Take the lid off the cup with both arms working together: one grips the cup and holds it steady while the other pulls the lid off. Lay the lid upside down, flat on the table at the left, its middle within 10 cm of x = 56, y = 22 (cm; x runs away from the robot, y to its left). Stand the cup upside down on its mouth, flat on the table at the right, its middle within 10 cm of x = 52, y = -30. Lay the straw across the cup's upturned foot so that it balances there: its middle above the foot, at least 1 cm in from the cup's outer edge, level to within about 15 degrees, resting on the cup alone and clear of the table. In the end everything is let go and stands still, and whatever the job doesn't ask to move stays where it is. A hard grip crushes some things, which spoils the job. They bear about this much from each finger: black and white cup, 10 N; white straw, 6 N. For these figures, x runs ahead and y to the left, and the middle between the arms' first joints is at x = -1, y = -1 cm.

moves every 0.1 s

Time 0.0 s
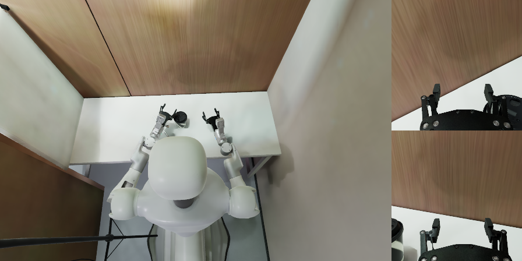C563 R522770427466491594594498534070e567783289 L462768432540494592590524463070e403778297

R490509494496498498500 L500500491496503497500
R479519487492496496500 L500500482492506493500
R477520485491495496500 L499499480492506493500
R477520485491495496500 L499499480492506494500
R476521484491495496500 L499499478491507493500
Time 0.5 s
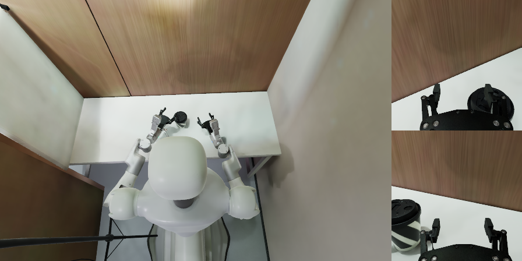C563 R513779421460506591591498540070e568783287 L462769423549501587587508451070e399777292

R477520485492495496500 L499499480492506493500
R477520486492496496500 L499500480492506494500
R474521486491495496500 L500500478491507493500
R475519488492495497500 L499499481492506494500
R475517491493496497500 L499499481491506494500
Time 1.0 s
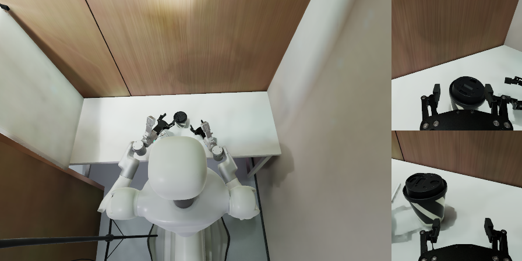C563 R502789415454521586588498547070e567783286 L463769414558507581581491443070e395775286

R473517493493496497500 L499499479491506493500
R474516494494496497500 L498499481493506494500
R485509497497498498500 L499500489496504496500
R488507498497499499500 L499499492496502497500
R487508498497499499500 L500499490495503497500
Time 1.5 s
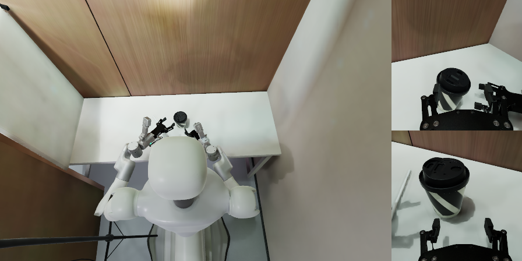C563 R492796412451531582586499552070e563784289 L462769407565511575575476438070e392774282

R486507498497498499500 L500499490496503497500
R489507499498498499500 L499500492497502498500
R491505500498499499500 L500500493498502498500
R492504499 L500499494498502498500
R493503499499499499500 L500499495498502498500
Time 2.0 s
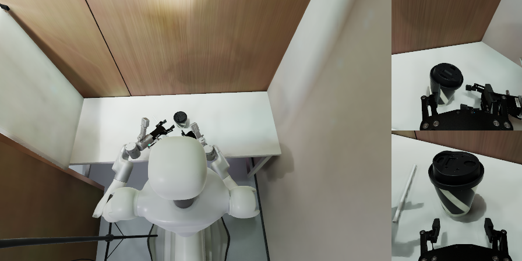C563 R487799411450535579585500553070e561784291 L462769403569512571571469437070e391773280

R494504499 L500499495
R494504499498499499500 L500500495498501499500
R494503499 L500500496
R497500501
hold
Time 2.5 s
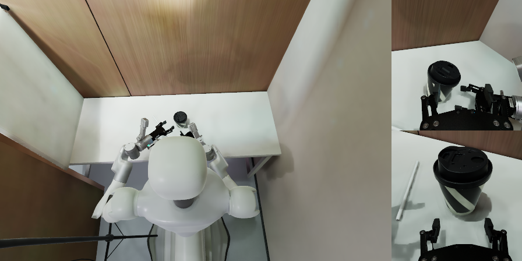C563 R485801411449538578584500555070e559784293 L462769401570512570569466436070e391773279

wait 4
R493506510
R489511518
R488510518
R490506515
R491504513
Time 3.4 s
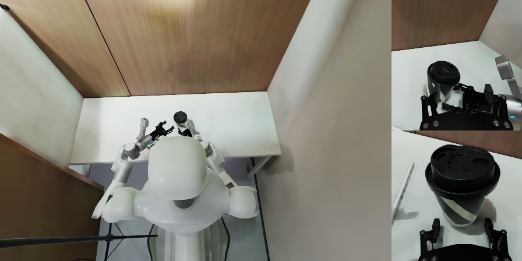C563 R481805418450538578584500554070e555784298 L462769401570512570569466436070e391773279

R492502511
R494502508
R495500506
R496500506e503497510
R495500506e503497510
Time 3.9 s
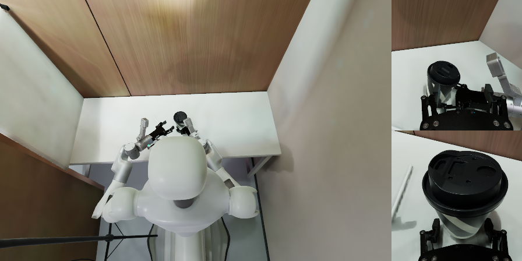C563 R477806422449538578584500554070e553783303 L462769401570512570569466436070e391773279

R497501507
R496501506
R497499504
R498499501500500500495
R499499500500500500495
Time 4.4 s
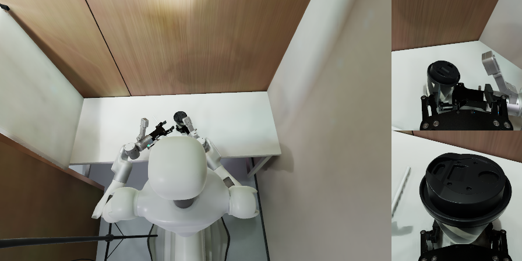C563 R477806424450538578584500554069e553782306 L462769401570512570569466436070e391773279

R499500500500500500493
R500500500500500500493
R500500500500500500495
R500500500500500500495
R500500500500500500507
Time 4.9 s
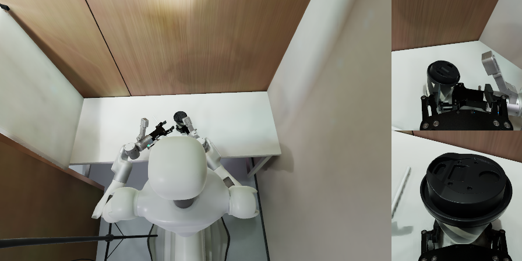C563 R476806424450538578584500554067e553782306 L462769401570512570569466436070e391773279

hold
hold
hold
R501485500501499499500 L501500500498502498500
R503470500502498497500 L502501501497503497500
R502467501503498498500 L499502503497501498500
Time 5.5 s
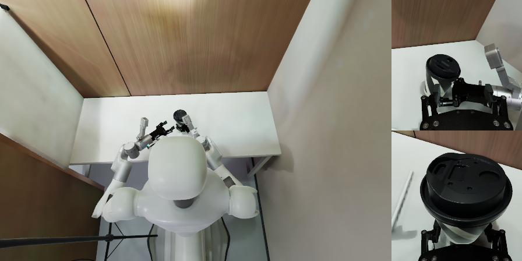C563 R477801424449539577583498556067e554782307 L463769401572512568567463435070e391773280

R503468503505497494500 L500502502497501498500
R504466505507496490500 L501501502497502498500
R503463507508495490500 L501501503497502498500
R502465506508495490500 L501502503497502498500
R503464507508495489500 L502502502497502497500
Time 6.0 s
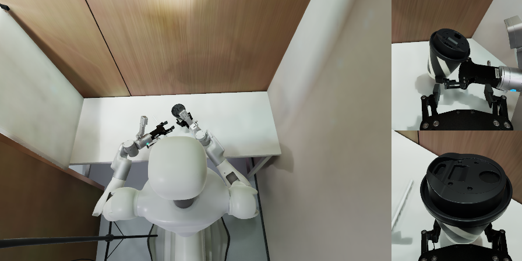C563 R478783426450538578577478560067e560777315 L463769401575513564563457435070e391773283

R503463508508494490500 L501502502497502497500
R503462509508494490500 L502502501497502498500
R504463508508495489500 L502502502497502498500
R503463508508495489500 L502502502497502497500
R504463508507495489500 L501502502497502497500
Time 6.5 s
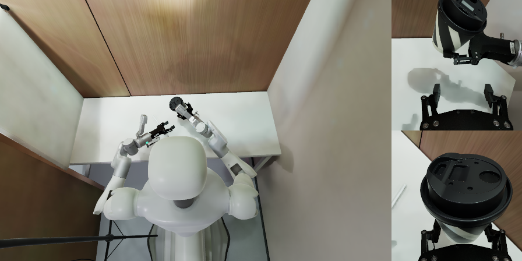C563 R480766430449538577564457563067e566768327 L464770401578513561558451435070e391773285

R504462508508495489500 L502502501497502498500
R503462508508495490500 L502502502497502498500
R502479505517488475500 L502502502496503497500
R502492502526481461500 L502503502495503496500
R504502501529480455500 L502503503495503496500
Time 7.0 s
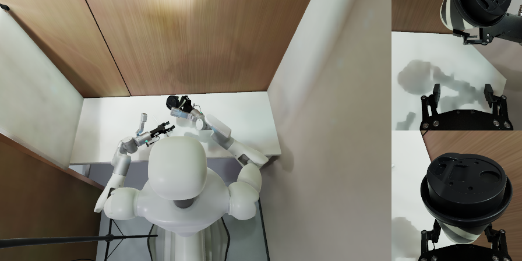C563 R480754432449537577522418553067e577751338 L465771402582512556552443436070e391773288

R503501502529480455500 L503503502495503497500
R502501501529479455500 L503502502496503497500
R504500501529479455500 L503502502496504496500
R504501501529480455500 L502503503495503496500
R503500502529480455500 L502503503495503496500
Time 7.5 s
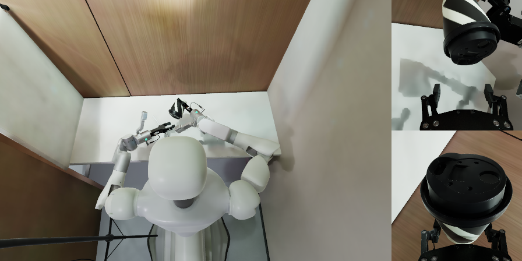C563 R480755432448537577439421497067e585730344 L466771402586511550544435438070e392773292

R502500502529480455500 L503502502496503496500
R503499502529480456500 L502503503495503497500
R503499501528480457500 L511502508497502498500
R501499501525482461500 L517500513
R500499501517488474500 L516500510
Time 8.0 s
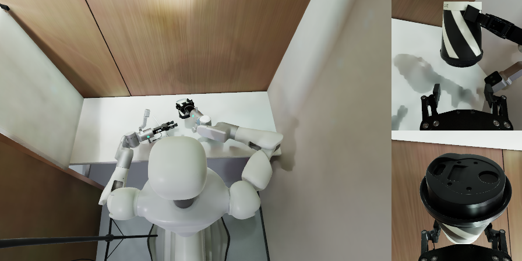C563 R481755432449537578415494448067e585715346 L471772405588510546539430440070e395773297

R500499500507495490500 L512500509
L511501508
L511501507
L509501506
L508501506
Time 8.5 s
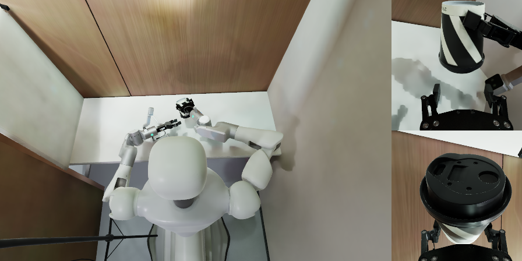C563 R481755433449537578416500445067e584713347 L476772408588510546539430440070e398774301

L507501506
L507501505
L507501505
L505501504
L503501503
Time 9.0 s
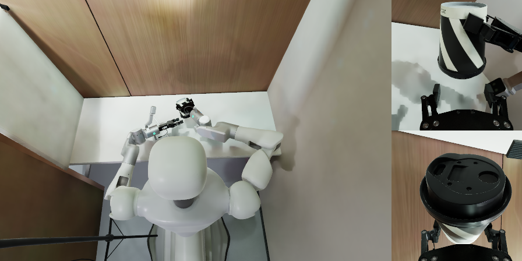C563 R481755432449537578416500445067e584713347 L478772410588510546539430440070e400774303

L501501502
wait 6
L508500504
L514500507
L516499507
L512499506
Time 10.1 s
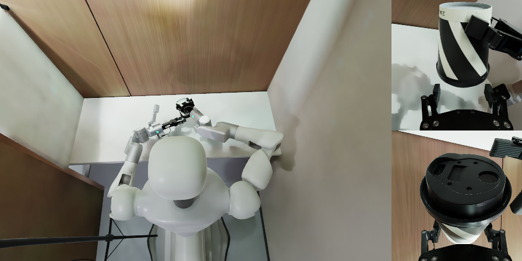C563 R481755432449537578416500445067e584713347 L483772413588510546539430440070e403775306

L509499505
L507499505
L505500504
L505499504
L506499505
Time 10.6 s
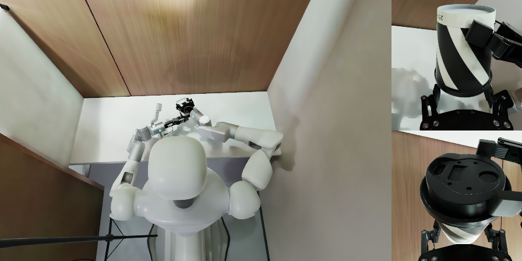C563 R481755432449537578416500445067e584713347 L487772415588510546539430440070e406775308

L506499505
L504499503
L501500501500499499460
L500500500500499499460
L500500500500500500460
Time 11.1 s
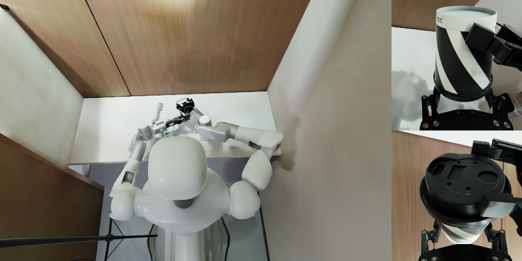C563 R481755433450537578416500446067e584713347 L488772416588510547539430440069e407775309

L500499500500500500460
L500499500500500500460
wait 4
R499500500498500499514 L499501502502500501490
R499501500497500498500 L498503503504500503490
R499501500495499496500 L495506507510500507490
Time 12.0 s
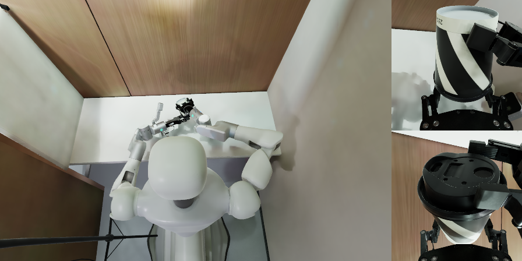C563 R481755432450541576416500445070e583712347 L487773417588511547542434437069e406774310

R501502501492500494500 L493508510515500510490
R500500502491500494500 L492508512517500510490
R500500502491500494500 L492508512517500510490
R501501502491500494500 L491507512516500511490
R501500502491500494500 L491506513516500511490
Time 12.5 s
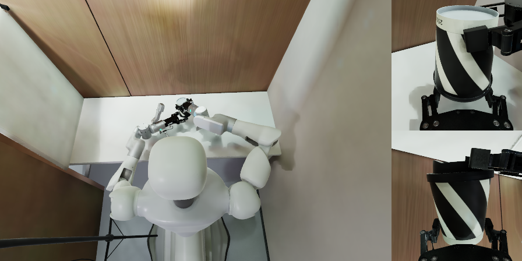C563 R481756432455558568417500445070e579707349 L484777423585512551552465422069e402771313

R501499502491501494500 L491504514516500511490
R501500502491501494500 L490504514516500511490
R501500502491500494500 L489503514516500511490
R501500502491500494500 L490502514516500511490
R501498503495501496495 L494501509510501506490
